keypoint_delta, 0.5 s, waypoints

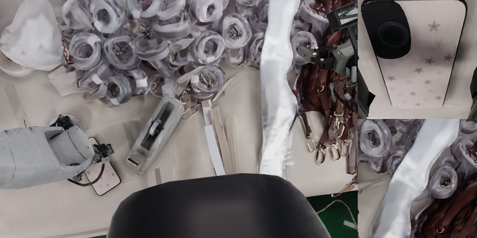R 311 718 320, -31 59 74, 92 -2 39, 120. L -237 993 73, 0 100 1, 83 -1 55, 103. Camera 1007, 0 98 19, 100 0 0

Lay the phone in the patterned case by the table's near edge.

L498502501441501459558499538
